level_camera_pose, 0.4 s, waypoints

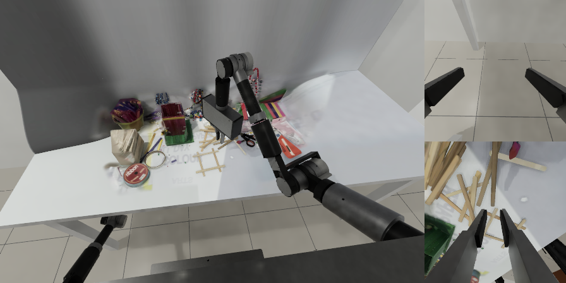R 29 547 459, 0 100 1, 66 0 -75, 17. L -477 996 458, -9 66 75, 99 -1 12, 82. Base. Head -7 50. Camera 611, 0 77 63, 100 0 0
R507637365500600501566500425017 L381749364491566575599499512082 B500500500 E500500

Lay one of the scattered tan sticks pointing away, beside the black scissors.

R508650366500600500562501422017 L381749364491566575599499513082
